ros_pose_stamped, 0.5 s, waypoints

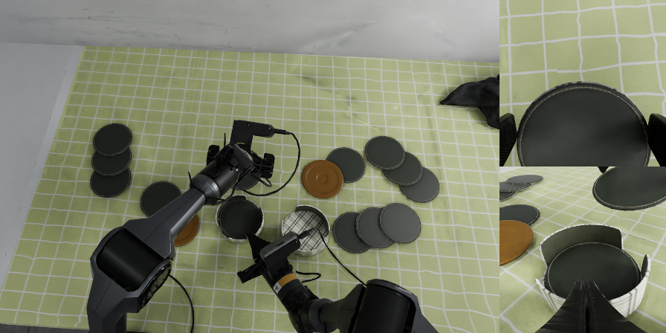R 255 44 45, 77 55 -32, 57 -82 -2, 0. L 429 75 88, 46 -4 -89, -11 -99 -1, 97. Camera 17 44 931, 43 1 -90, 5 -100 1
right_pose: {position: {x: 0.2546, y: 0.0442, z: 0.0450}, orientation: {x: -0.778, y: -0.238, z: -0.552, w: 0.184}}
right_gripper: {position: 0.0000}
left_pose: {position: {x: 0.4286, y: 0.0746, z: 0.0878}, orientation: {x: 0.970, y: -0.056, z: 0.238, w: 0.006}}
left_gripper: {position: 0.0971}

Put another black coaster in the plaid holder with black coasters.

right_pose: {position: {x: 0.2433, y: 0.0369, z: 0.0184}, orientation: {x: -0.802, y: -0.261, z: -0.511, w: 0.167}}
left_pose: {position: {x: 0.3621, y: 0.0713, z: 0.0882}, orientation: {x: 0.958, y: -0.030, z: 0.285, w: 0.002}}
left_gripper: {position: 0.0918}
